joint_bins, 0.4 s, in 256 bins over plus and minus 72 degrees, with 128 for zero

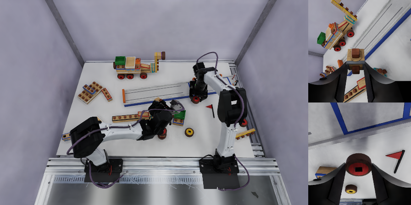R joints 11 118 93 -57 3 17, 390 -224 58, 17 -1 -99, -11 -99 0, 51. L joints -66 91 51 15 -56 25, 286 18 178, 96 -14 -24, -27 -67 -69, 31. Camera -173 15 960, 51 2 -86, 1 -100 -2

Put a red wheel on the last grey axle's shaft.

141 113 137 119 119 159 33 128 128 129 128 127 128 0
